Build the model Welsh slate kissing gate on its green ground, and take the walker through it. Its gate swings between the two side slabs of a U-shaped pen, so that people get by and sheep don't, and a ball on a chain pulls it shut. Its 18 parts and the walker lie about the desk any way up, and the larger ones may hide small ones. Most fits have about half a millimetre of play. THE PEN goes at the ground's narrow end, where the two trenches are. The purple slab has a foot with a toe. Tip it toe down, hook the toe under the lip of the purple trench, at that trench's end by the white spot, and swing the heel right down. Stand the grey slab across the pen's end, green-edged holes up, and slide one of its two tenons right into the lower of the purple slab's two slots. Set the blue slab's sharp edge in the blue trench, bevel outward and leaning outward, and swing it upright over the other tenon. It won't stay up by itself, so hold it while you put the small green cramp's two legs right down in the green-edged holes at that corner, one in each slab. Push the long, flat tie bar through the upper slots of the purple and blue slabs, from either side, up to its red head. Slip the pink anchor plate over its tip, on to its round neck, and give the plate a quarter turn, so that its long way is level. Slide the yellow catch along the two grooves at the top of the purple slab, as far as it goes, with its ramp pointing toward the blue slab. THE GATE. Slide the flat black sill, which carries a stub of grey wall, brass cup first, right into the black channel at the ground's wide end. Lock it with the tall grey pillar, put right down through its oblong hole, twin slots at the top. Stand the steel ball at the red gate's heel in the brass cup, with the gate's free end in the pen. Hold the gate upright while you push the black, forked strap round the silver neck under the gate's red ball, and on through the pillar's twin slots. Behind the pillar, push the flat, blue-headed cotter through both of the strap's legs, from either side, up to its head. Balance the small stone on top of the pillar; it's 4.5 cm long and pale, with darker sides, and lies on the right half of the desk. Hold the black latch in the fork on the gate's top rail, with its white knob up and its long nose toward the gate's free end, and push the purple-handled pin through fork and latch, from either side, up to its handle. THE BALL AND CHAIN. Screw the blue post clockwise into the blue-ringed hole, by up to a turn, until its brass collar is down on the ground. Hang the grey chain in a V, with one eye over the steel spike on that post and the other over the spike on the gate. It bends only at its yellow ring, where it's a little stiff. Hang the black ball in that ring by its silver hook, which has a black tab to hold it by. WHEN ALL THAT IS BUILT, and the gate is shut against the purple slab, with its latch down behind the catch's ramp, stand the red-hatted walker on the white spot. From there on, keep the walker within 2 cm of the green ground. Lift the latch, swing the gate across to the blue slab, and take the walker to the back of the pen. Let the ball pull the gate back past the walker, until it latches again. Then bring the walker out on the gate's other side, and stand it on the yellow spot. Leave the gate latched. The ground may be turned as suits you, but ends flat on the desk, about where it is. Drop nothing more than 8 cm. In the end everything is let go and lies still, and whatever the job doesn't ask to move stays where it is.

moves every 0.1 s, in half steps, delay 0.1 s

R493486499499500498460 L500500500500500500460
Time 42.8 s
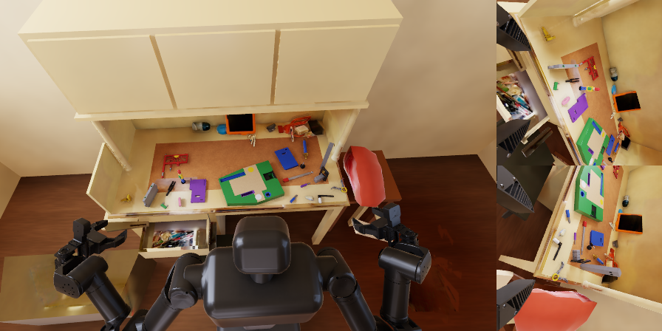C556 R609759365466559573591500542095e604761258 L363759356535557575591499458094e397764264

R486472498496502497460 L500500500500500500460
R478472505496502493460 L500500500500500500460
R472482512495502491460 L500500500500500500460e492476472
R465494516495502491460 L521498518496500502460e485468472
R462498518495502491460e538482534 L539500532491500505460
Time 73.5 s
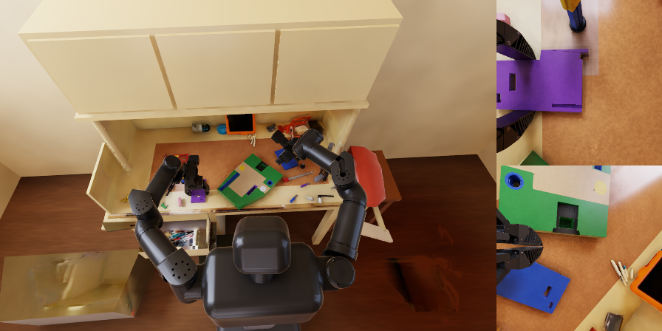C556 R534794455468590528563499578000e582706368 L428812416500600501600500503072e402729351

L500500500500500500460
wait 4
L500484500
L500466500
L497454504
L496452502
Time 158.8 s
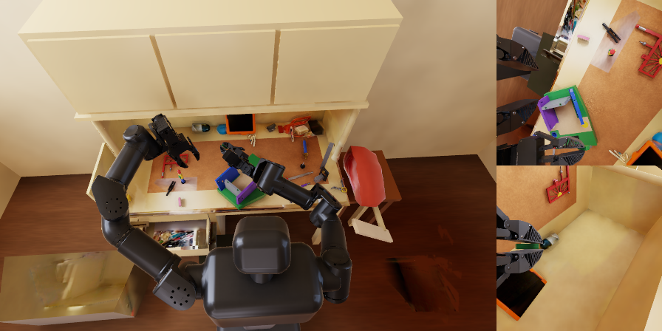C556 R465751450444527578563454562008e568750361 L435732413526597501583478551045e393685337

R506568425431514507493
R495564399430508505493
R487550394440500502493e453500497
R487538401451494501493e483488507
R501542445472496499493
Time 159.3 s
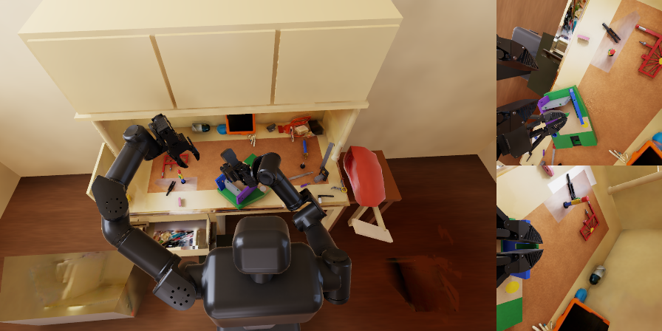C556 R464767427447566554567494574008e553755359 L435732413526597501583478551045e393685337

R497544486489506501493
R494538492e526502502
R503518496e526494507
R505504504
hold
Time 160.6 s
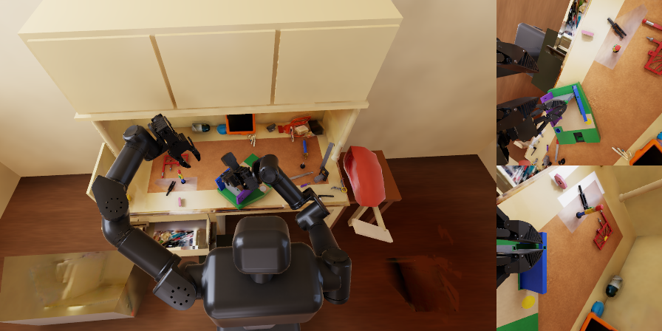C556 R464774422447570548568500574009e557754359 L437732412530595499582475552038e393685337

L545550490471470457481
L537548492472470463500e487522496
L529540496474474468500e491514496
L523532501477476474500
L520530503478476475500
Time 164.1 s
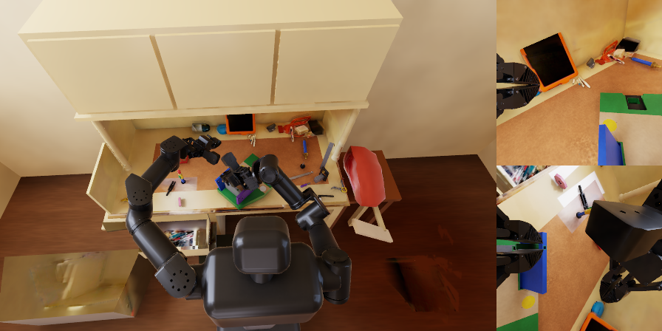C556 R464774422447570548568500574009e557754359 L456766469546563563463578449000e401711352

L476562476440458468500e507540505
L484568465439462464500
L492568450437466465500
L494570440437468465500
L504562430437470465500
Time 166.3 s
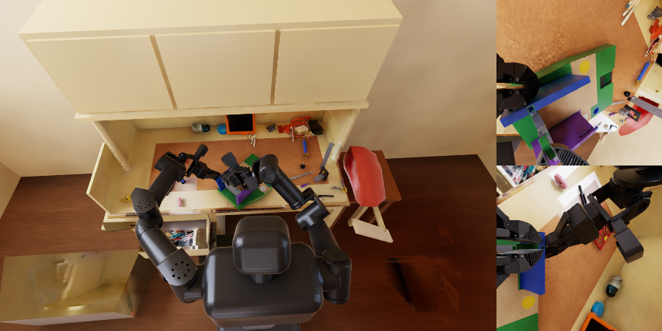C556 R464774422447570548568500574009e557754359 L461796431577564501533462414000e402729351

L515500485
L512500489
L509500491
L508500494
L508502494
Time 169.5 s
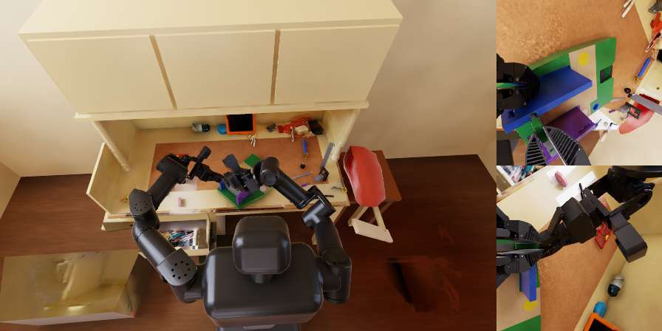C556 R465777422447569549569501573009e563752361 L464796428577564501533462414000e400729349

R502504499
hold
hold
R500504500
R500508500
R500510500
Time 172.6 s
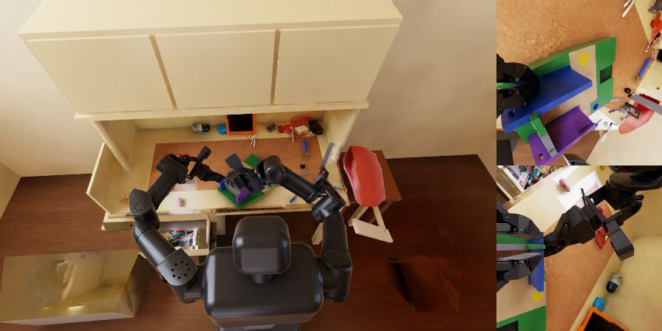C556 R469770418448570549568500573022e571744364 L464796428577564501533462414000e400729349

hold
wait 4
L486494512
L473488526
L462486536
L454486542
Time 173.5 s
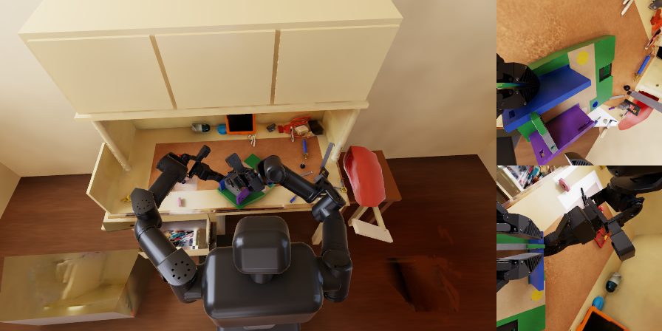C556 R469769418448570549568499573022e571744364 L463795429578563498531460414000e402729351

L466492529
L480496517
L485498510
L487498509
L487498509
L487498509
L489500508
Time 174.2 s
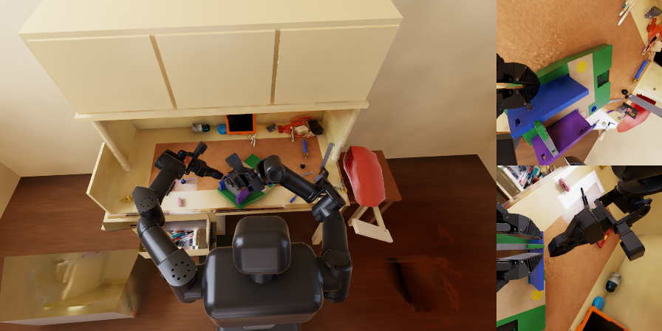C556 R469769418448570549568499573022e571744364 L460794433577563499531461414000e404728353

L491500505
L495500503
hold
hold
hold
R519496501498494496517 L496494500
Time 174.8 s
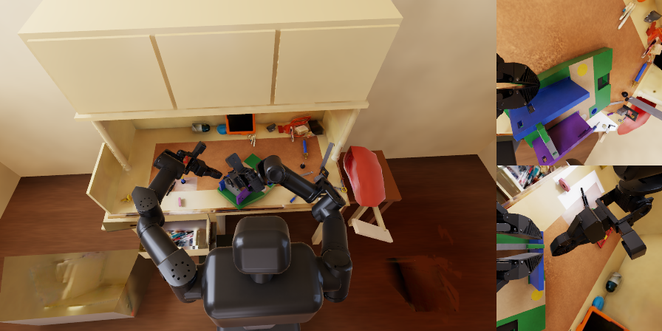C556 R469769418448570549568499573022e572743364 L459794434577564500533461414000e404728352

R536490504498488492517 L492488497
R556492516498486488513 L489484492502498499500
R563502517497482486505e548436511 L490482489502496499500
R564506519499482485500e552434509 L480474483504494500500
R559508519501484484500 L475466477507492501500
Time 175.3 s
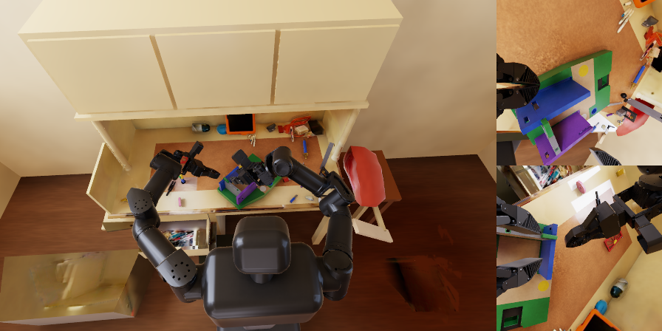C556 R478769419448575541559497581038e578736366 L456792433576564503535462414000e401727350

R556512512499482485500 L460460467508488503500
R561514513496482484500 L457456457510486502500
R565514516497480481500e539430498 L450450452513482502500
R566516518497478481500e538424496 L446450449513482502500
R575518522499478480500 L444448444515482503500
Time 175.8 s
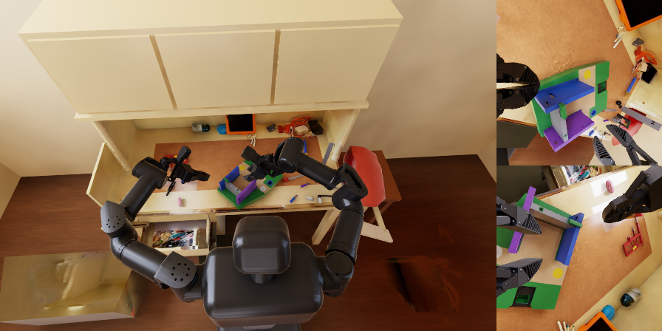C556 R495771423453583529541492591038e587721366 L443781424573566520548472417000e383721331

R575522517499478480500 L441450443515480503500
R574522516496478479500 L436450439515478503500
R574524516496478479500 L434450438516476505500
R573524518497478481500 L433450436518474504500
R575526517497478481500 L432448434518474504500
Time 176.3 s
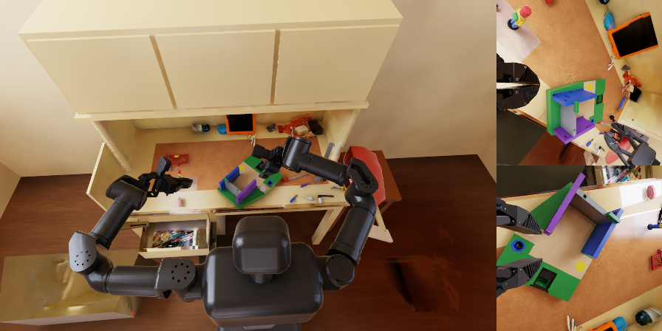C556 R512776427462591518520489597038e594709364 L425769410563564544566485427000e372715302

R570524518497480481500 L429454433518474504500
R566524515497482481500 L431458437519476506500
R566524515495482482500 L449478450515480503500e518458405
R569526516495480482500 L464498465510484502500e518460434
R584532522496476479500 L483512477501492502500
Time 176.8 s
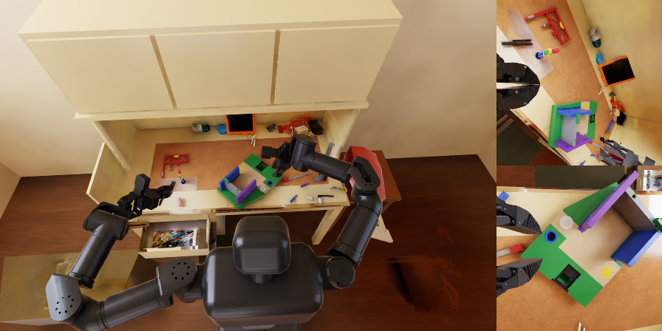C556 R528781431474596509499490600038e596705363 L408760396548557566581499442000e373709273

R594538525494472476500 L497506490
R599542525494472476500 L505502497
R594544525496472475500 L504502498
R573544518497480481500 L504502498
R553546511495486487500 L504502498
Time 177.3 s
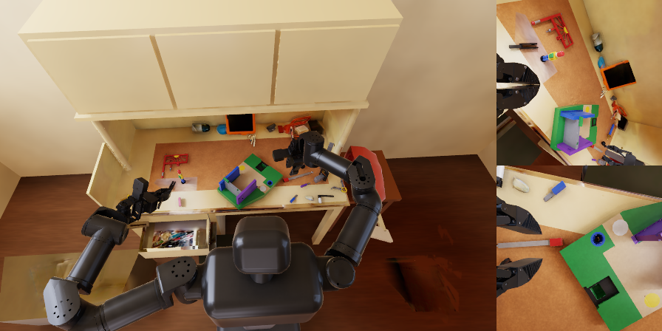C556 R550790437492600502473496596038e595705363 L407760395546557568583500444000e374707270

R528528501496492493500
R511512499
R501504497
R501504497
hold
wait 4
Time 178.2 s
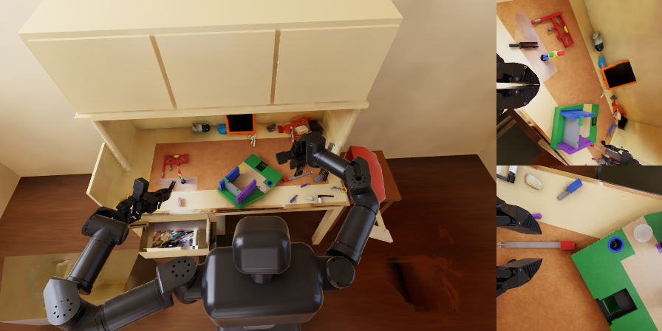C556 R555794438496600500468498595038e594708364 L407761394547558567583499444000e374707270

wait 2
R499526498
R501552497
R503558496497502499500
R504546498
R498536501
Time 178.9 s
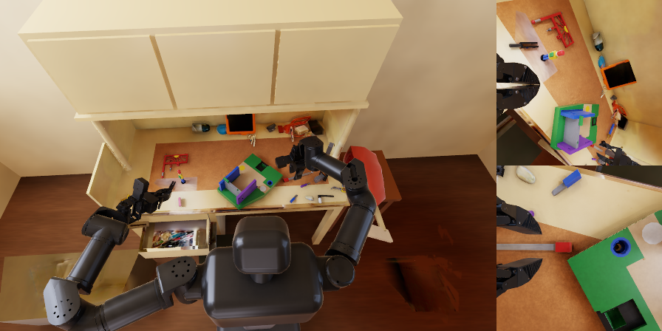C556 R555803438497600499468500595038e592712365 L407761394546558567583499444000e374707270

R500536500
R501522502
R503508501
hold
R502496504
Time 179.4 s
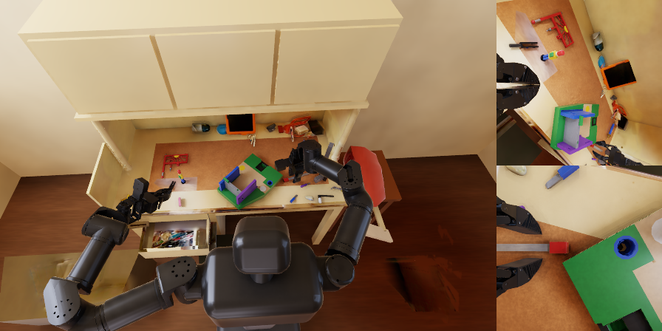C556 R555809437497600499469500595038e591715365 L407761394547558567583499444000e374707270

R502498504
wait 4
R500498500502500499463
R500498500502500499463
R500500500500500500472
R500500500500500500490
R500500500500500500490
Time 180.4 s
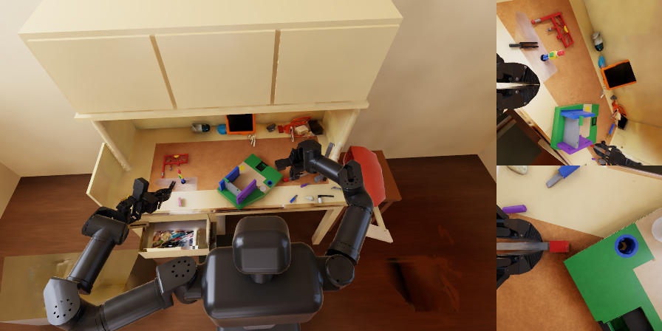C556 R555808438497600500469499595012e591714365 L407761394547558567583499444000e374707270

R499502498500500500490
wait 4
R500482500
R500466500
R499452503
R498450501
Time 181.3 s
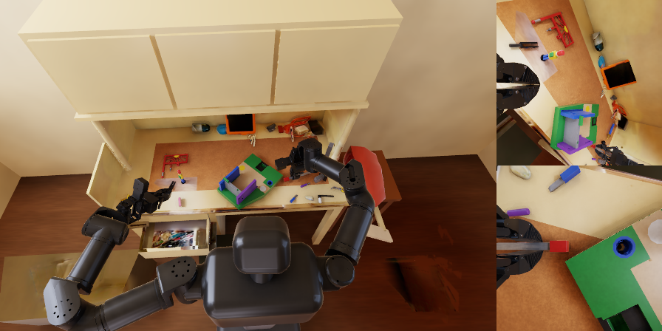C556 R555805437497600500469499595012e592713365 L407761394547558567583499444000e374707270

R496452502
R497456504
R497474504
R499488503
hold
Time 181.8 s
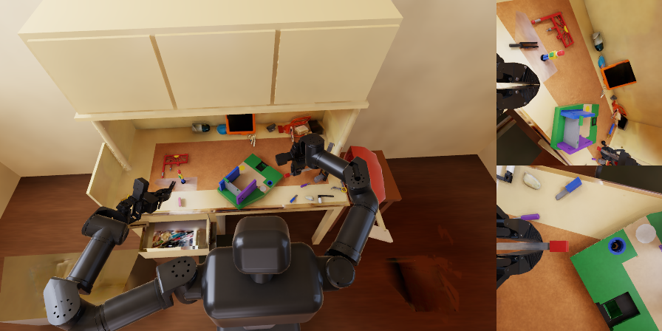C556 R555796438497600500469499595012e594708364 L407761394547558567583499444000e374707270

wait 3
L506500520509510518536
L511498539519520535536
L526492559525526543531
L529490568528528549514
L537482571530528550500
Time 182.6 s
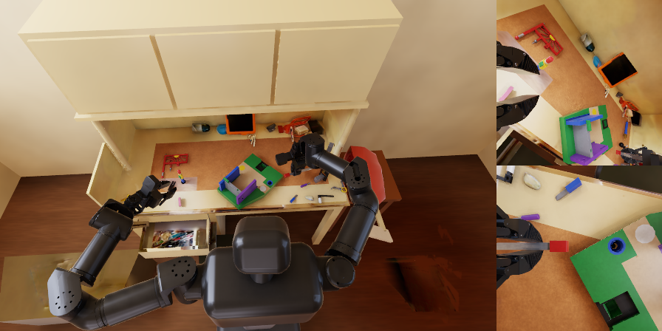C556 R555796438497600500469499595012e594708364 L409761403540560569571528435033e372708276

L539474570533526546500
L539470558528524537500
L535472549523520531500
L531470542521516527500
L531472538522514525500
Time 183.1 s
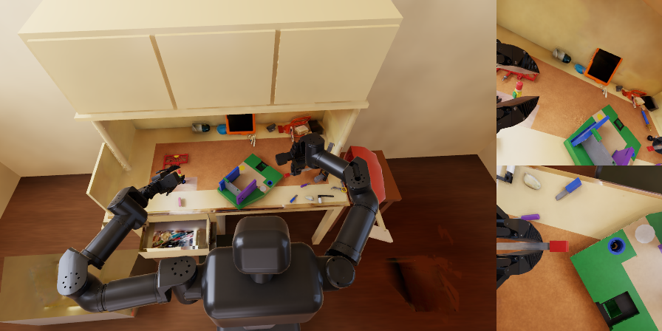C556 R555796438497600500469499595012e594708364 L417755418534555576540565435035e371712289

L531470533521514523500
L535468533521514523500
L542458537526516527500
L550450539527520531500
L571430544538524539500
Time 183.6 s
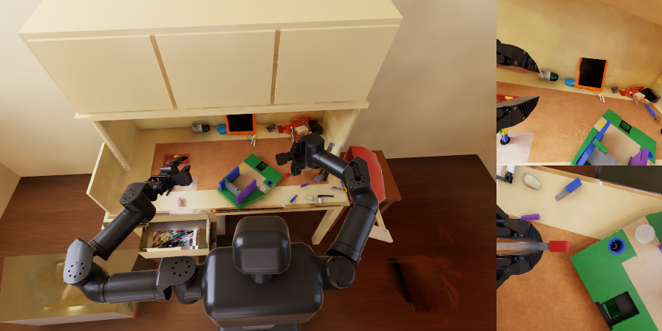C556 R555796438497600500469499595012e594708364 L426747427533547582514583447035e371715298

L586416548546528546500
L603410537549532547500
L605408529549532547500
L606412517551530546500e518528561
L610416508550530544500e523528560
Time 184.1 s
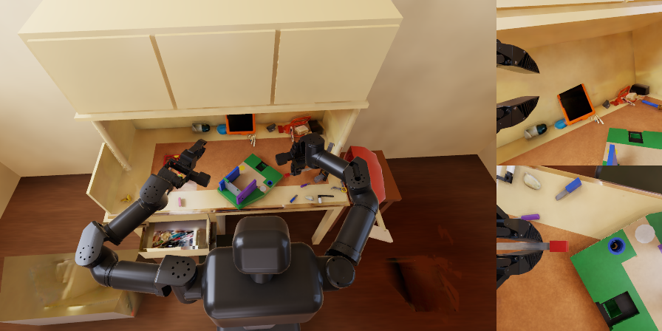C556 R555796438497600500469499595012e594708364 L449726436540525588467594488035e374718312

L613426493548530540500
L613426484551530541500
L619430469552532543500
L619438460552532543500
L620450449552534543500e528506549
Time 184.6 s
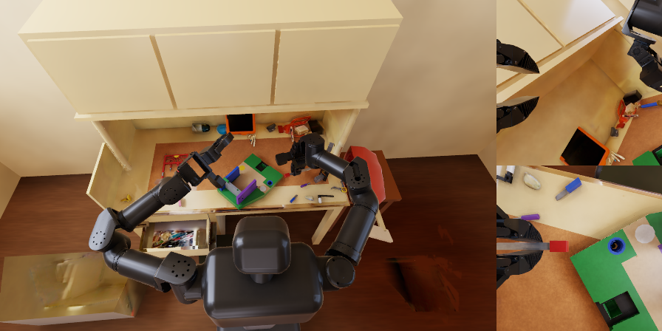C556 R555796438497600500469499595012e594708364 L478708432558505581438567540035e379721326

L618460441554534544500e529504548
L613474432554534544500
L610484422555536546500
L604502414554538546500
L596514412554538546500
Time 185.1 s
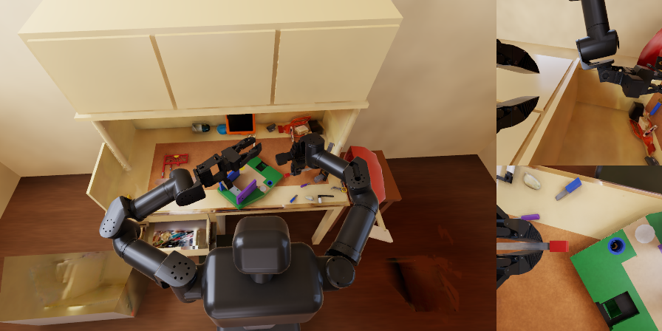C556 R555796438497600500469499595012e594708364 L507702415581499559441510580035e386720336

L583532412554538546500e522494529
L571544411554538546500e522496525
R490486485506486508490 L554560418552538547500
R481470472516470517490 L544570421553538549500
R479472468517466520490 L526580430551538550500
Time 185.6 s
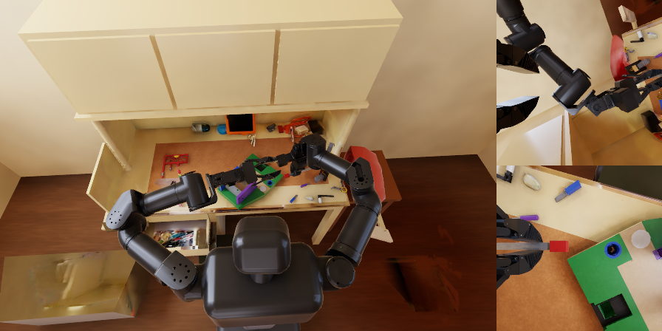C556 R554795437495600501465497594012e596708363 L524712395593513534475456586035e390718342

R477482469516470517490 L513586434549538551500
R479492473515474515490 L494592449549538551500
R480492474513476516490 L483594455549538551500
R481494472513472516490 L463596472547536552500
R479494468516468517490 L450594481547538555500e495490494
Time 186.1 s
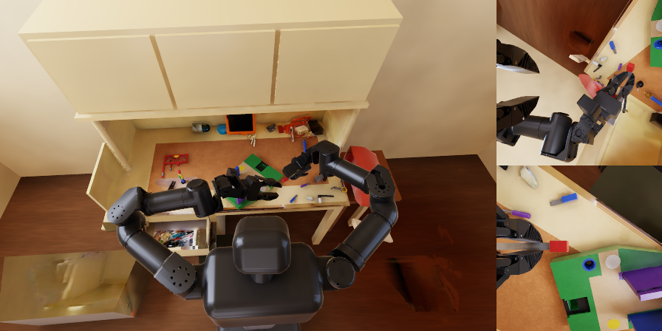C556 R549790429476596513443475578012e610707353 L525738379586549515536422551035e391713343

R476496463517466520490 L433588501544536554500e494484492
R474496459518464522490 L426582514543534552500
R473498458520464521490 L434570525537528546500
R472500458520462521490 L448560525529522539500
R472500458518462522490 L480550526519512524500
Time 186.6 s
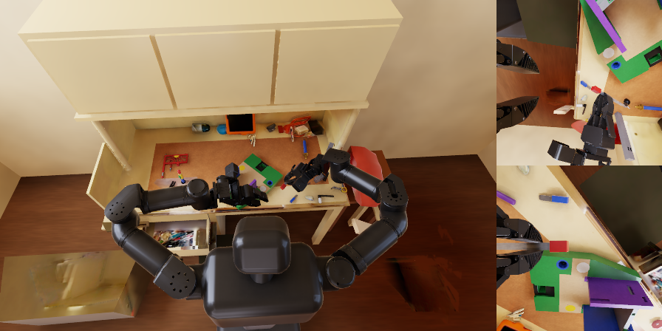C556 R542788420454587518429451550012e617709346 L510759379562577515577437507035e392704342

R475500461518464522490 L504548525508502511500e557408518
R479502464518464522490 L521550518
R476504463517464520490 L528548515
R478506466516468518490 L533548512e556482534
R475506466516468518490 L532550510e562480533
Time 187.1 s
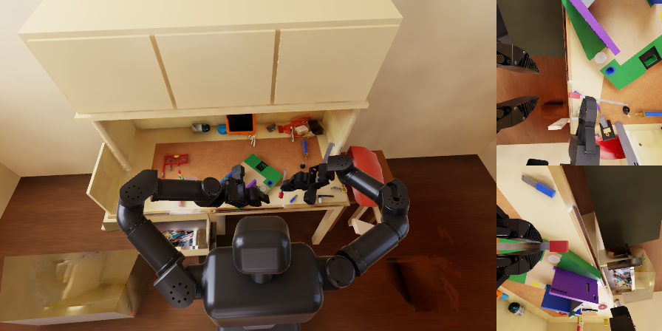C556 R535788411433573514429431515012e619713344 L513771384557580517581442502035e404687348

R475508466516468518490 L530548514
R473508465515468519490 L532548515
R471518466514470518490 L532546510e560494528
R470526468513472516490 L530542509e564486523
R481520481506484508490 L514522509
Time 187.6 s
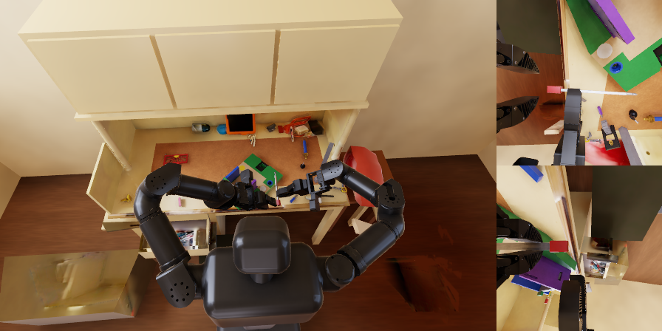C556 R528790403419559502441420485012e617716346 L522783386557580517581442502035e417686355

R495508494 L504506507
hold
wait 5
L512514505
L521528509502502499500
L523532509e552494513
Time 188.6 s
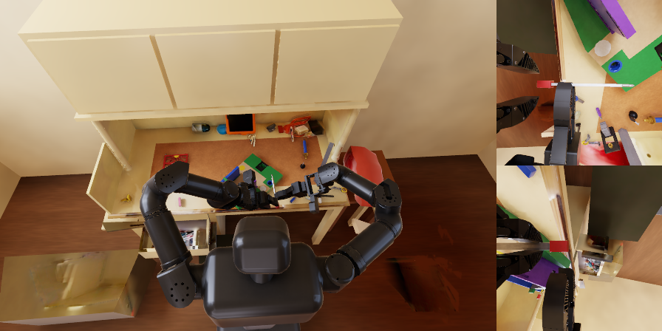C556 R527792401418557500444420481012e616717347 L524786387557580518582442501035e423685357

L517528507e555484510
L512522510
L510520511
L512520505
L513520502e534498505
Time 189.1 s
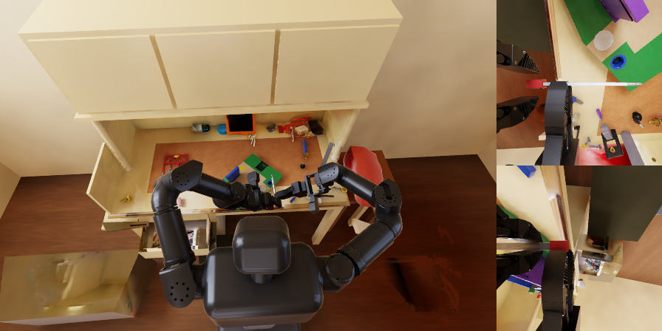C556 R527792401418557500444419481012e616717347 L528792389557580518582442500035e432685360

L508512503e528492501
L500504504
hold
hold
hold
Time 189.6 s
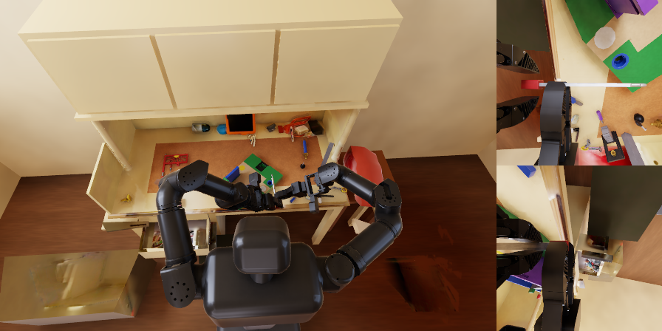C556 R527792401418557500444419481012e616717347 L530795389557580518582442500035e436685361

L500500500502500499464
L500500500502500499464
L499500498500500500472
L502500499500500500487
L502500499500500500487
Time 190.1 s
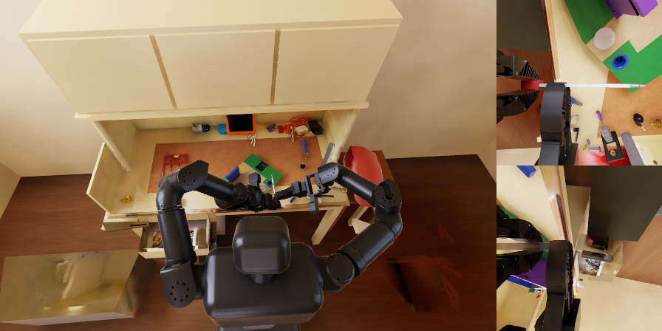C556 R527792401418557500444419481012e616717347 L530795390557580518582442500014e436685361

L502500499500500500487
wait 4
R500500500500500500514
R500500500500500500514
R500500500500500500512
R500500500500500500506
hold
hold
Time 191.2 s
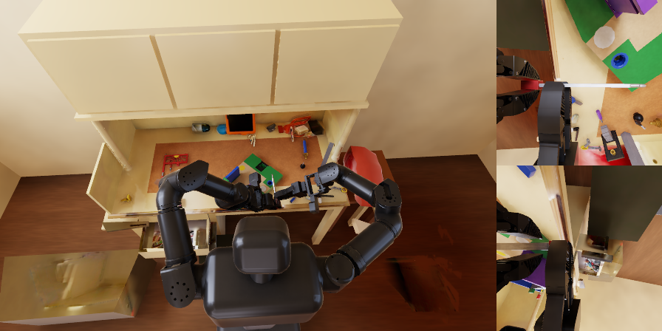C556 R527792401418557500444419481024e616717347 L530794390557580518581442500014e436685361

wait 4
R518486500
R538472500
R555464505
R555462505
R555460505
